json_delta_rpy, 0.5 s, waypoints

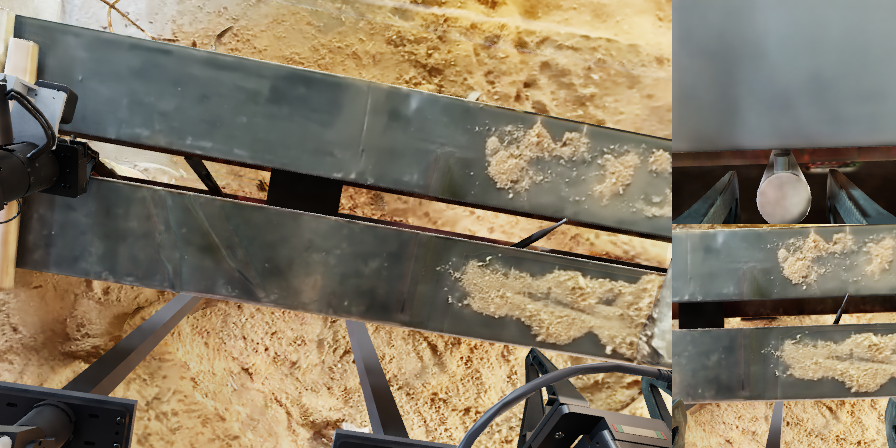R 278 -297 306, 46 0 -89, -2 -100 -1, 98. L 374 283 -11, 24 0 -97, 0 -100 0, 45. Camera 385 -50 637, -7 -7 -100, 17 -98 5

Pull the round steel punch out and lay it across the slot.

{"left": {"position": {"x": 2.8, "y": 0.1, "z": -2.0}, "rotation": {"roll": 0.0, "pitch": -0.6, "yaw": -0.1}}}
